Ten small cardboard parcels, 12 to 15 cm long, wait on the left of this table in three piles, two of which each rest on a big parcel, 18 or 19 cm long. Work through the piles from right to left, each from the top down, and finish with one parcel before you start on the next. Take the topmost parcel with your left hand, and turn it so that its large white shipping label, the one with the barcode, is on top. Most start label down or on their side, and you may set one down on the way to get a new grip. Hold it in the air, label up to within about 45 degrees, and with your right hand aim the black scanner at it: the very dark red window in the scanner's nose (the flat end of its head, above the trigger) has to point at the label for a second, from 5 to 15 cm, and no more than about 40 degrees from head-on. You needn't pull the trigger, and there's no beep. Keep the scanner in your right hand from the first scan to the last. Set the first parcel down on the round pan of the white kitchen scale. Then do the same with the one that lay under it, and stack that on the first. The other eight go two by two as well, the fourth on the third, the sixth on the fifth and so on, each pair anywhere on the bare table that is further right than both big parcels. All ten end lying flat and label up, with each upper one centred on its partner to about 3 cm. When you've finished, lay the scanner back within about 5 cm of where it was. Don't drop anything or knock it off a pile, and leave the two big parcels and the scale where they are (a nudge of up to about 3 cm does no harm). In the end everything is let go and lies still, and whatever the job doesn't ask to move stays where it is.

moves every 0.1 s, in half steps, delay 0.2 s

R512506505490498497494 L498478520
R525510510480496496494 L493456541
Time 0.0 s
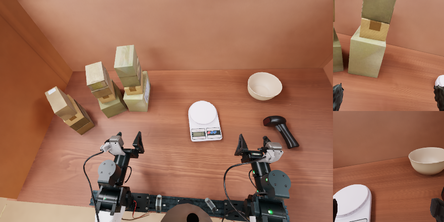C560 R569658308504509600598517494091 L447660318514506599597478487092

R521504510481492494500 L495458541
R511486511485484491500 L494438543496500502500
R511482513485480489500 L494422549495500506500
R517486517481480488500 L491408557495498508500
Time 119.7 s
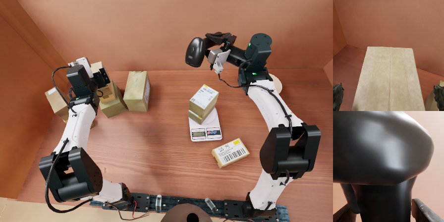C560 R526606383422494562521404518055 L404634381471533590595500531092

L495514514
L499512508
L500514504
L500526502
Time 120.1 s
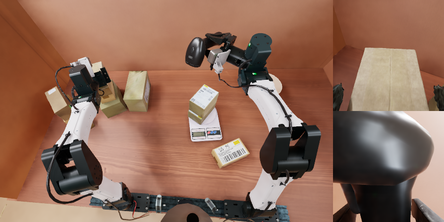C560 R526606383422494562521404518055 L403635383470531590595500531092

L500536502
L500544500
L502548498492500499500
L502544498492500499500
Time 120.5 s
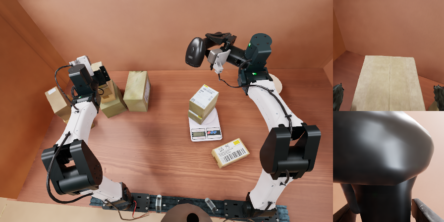C560 R526606383422494562521404518055 L403634384470529591595500531092

L502538498494500499500
L502536498494500501500
L504538498494500501500
L502538496492500499500
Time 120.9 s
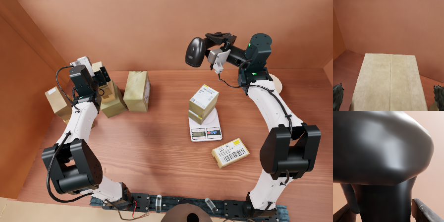C560 R526606383422494562521404518055 L403635384470529591595500532092

L504532498494500499500
L504516500
L504508500
hold
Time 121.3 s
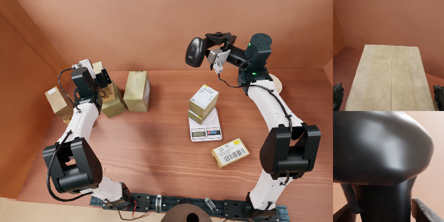C560 R526606383422494562521404518055 L403640383469532590595500532092

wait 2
L502524500
L500550498498502500500
L500548496
L502532498
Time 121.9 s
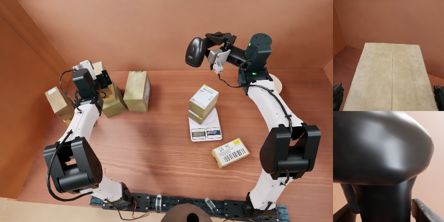C560 R526606383422494562521404518055 L403642383469530590595500532092

L504504502
L504494502
L504494502
L502494502
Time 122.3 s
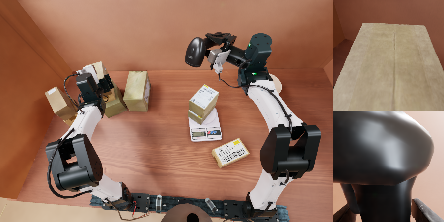C560 R526606383422494562521404518055 L403647383469533589595501532092

L502494502
L502494500
L502494500502502502471
L502494502502502502471
L502498500500500502486
L502498500500500500489
L500498500500500500489
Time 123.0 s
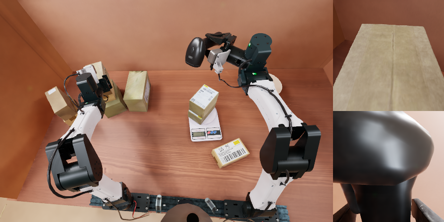C560 R526606383422494562521404518055 L403646383470533589595501532074

L498498498500500500489
L500462500506500501490
L502426500514500503490
L502404498507492493490
L503386494503486484490
L509378483502476476490
L516382477501470470490
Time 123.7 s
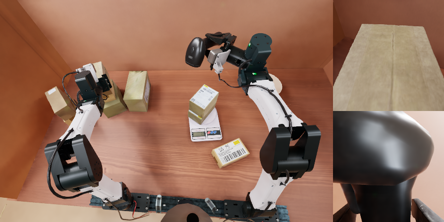C560 R526606383422494562521404518055 L403644382470540586594500533074

L523394466501466468490
L525400460501464466490
L528412451501462466490
L530420447501460464490
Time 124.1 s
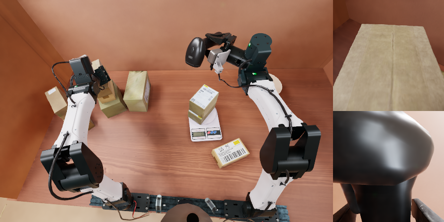C560 R526606383422494562521404518055 L408635377467556576589491545074

L531434443499458464490
L531444443499458464490
L529462445497458464490
L530478447493460462490
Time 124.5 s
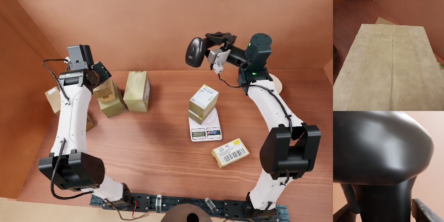C560 R526606383422494562521404518055 L415627365467570563578482560074

L528494449491460463490
L528502453491460463490
L530512453489462461490
L532522455489464461490
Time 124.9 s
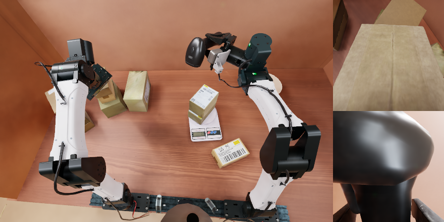C560 R526606383422494562521404518055 L420626354471582549561477576074

L532536455487464461490
L532546455484464459490
L530564451482466459490
L528568449483468461490
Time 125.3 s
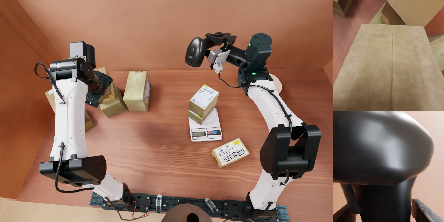C560 R526606383422494562521404518055 L426634345482593533542476588074

L521544458489474471490
L517536464494472472490
L517544464494472472490
L515546463490474475490
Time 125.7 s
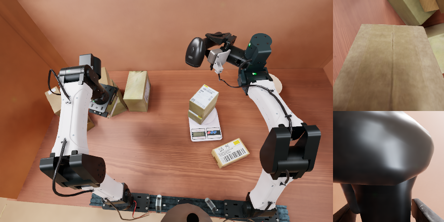C560 R526606383422494562521404518055 L430645339494597522528480594074

L517552464488474473490
L519556468490474473490
L519554468490476473490
L519556468487474471490
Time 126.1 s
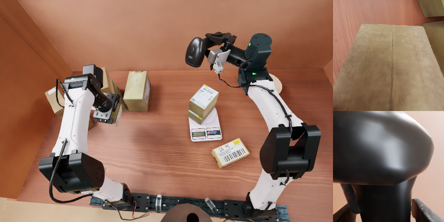C560 R526606383422494562521404518055 L432656334505599514516486598074

L522560470485474471490
L520552474488476473490
L518554476485474471490
L516554481483472469490
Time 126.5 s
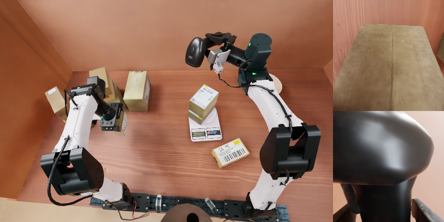C560 R526606383422494562521404518055 L435666330515599507506492599074

L515550483484476473490
L511548489486482479490
L507544493489486485490
L503540494491488489490
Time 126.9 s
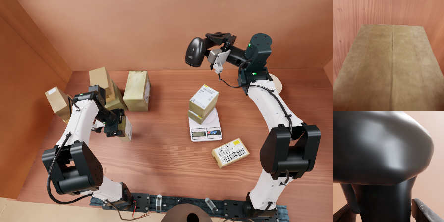C560 R526606383422494562521404518055 L437675328527596504496497600074

L503536492491490491490
L501530492491490493490
L501526492492490495490
L501524494492490495490
